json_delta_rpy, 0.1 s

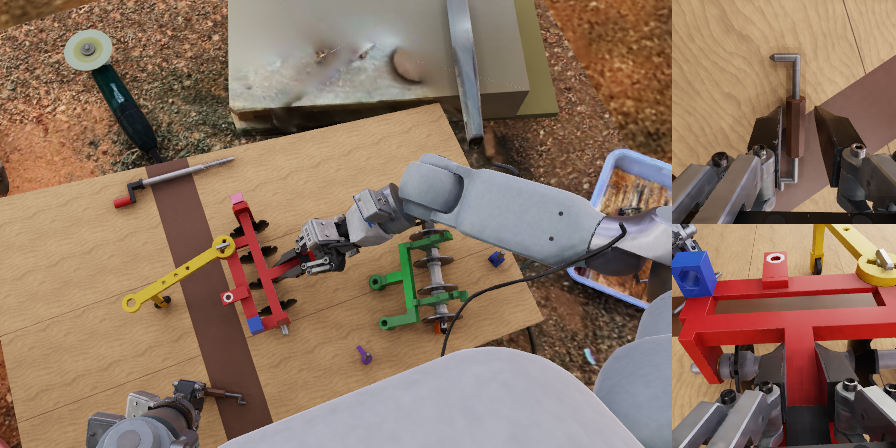R 373 9 204, 0 87 -50, 100 0 0, 18. L 241 195 141, 28 -16 -95, 83 -45 32, 22. Camera 101 9 1213, 30 -11 -95, -35 -94 0

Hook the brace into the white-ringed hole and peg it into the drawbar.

{"right": {"grip": 0.00}, "left": {"position": {"x": 0.5, "y": 0.2, "z": -1.2}}}
